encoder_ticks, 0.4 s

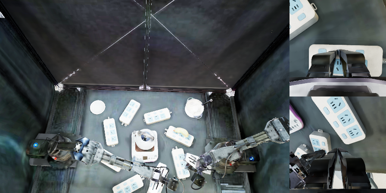R joints 20 -34 56 -1 41 -47, -90 -232 120, -15 41 -90, -39 -86 -33, 0. L joints -14 40 -22 -1 49 7, -152 -108 43, -10 -36 -93, -93 36 -4, 0. Camera -225 13 1247, 44 -1 -90, 3 -100 2
2277,1661,2687,2041,2512,1515,0,1890,2504,1803,2037,2611,2123,0

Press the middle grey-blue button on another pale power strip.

2277,1661,2687,2041,2512,1516,0,1907,2474,1803,2035,2607,2125,0
